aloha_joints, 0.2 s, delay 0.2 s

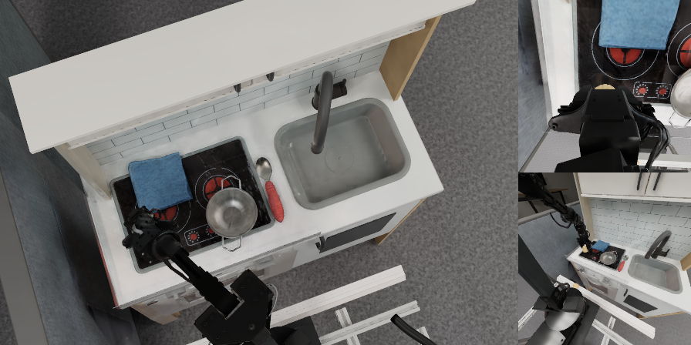R joints 27 13 24 4 51 21, 271 152 125, 2 1 -100, 9 -100 -1, 34. Camera 2 39 1325, 26 -9 -96, -31 -95 0
[0.473, 0.225, 0.417, 0.070, 0.886, 0.375, 0.66]

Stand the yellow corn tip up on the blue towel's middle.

[0.342, 0.381, 0.179, 0.063, 0.991, 0.265, 0.45]
